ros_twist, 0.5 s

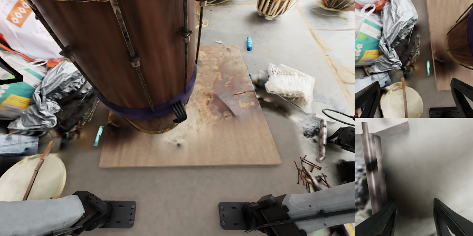R 236 -611 15, 24 -9 -97, -46 -89 -3, 52. L 270 392 324, 46 1 -89, -1 -100 -2, 98. Camera 57 1 550, 46 0 -89, 1 -100 0

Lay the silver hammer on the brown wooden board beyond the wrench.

right_twist: {linear: {x: 0.067, y: 0.023, z: 0.065}, angular: {x: 0.00, y: 0.00, z: 0.02}}
right_gripper: {position: 0.052}
left_twist: {linear: {x: 0.000, y: 0.000, z: 0.000}, angular: {x: 0.00, y: 0.00, z: 0.00}}
left_gripper: {position: 0.098}
